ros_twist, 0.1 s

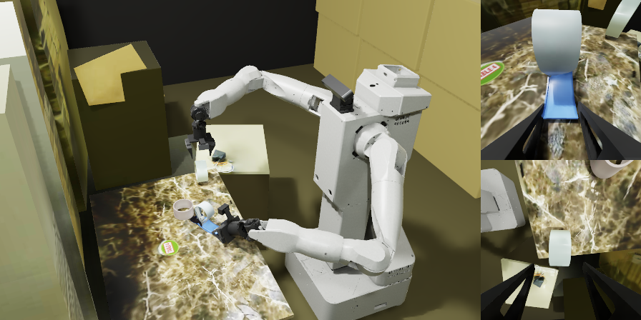R 633 -246 146, 1 6 -100, 99 -12 0, 79. L 675 109 17, 42 -75 -51, -87 -49 1, 54. Base. Camera 1094 1441 1307, -30 -77 -56, -93 36 0

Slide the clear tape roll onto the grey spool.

right_twist: {linear: {x: -0.007, y: -0.014, z: -0.022}, angular: {x: 0.00, y: -0.01, z: -0.03}}
right_gripper: {position: 0.079}
left_twist: {linear: {x: 0.000, y: 0.000, z: 0.000}, angular: {x: 0.00, y: 0.00, z: 0.00}}
left_gripper: {position: 0.048}
cmd_vel: {linear: {x: 0.000, y: 0.000}, angular: {z: 0.00}}
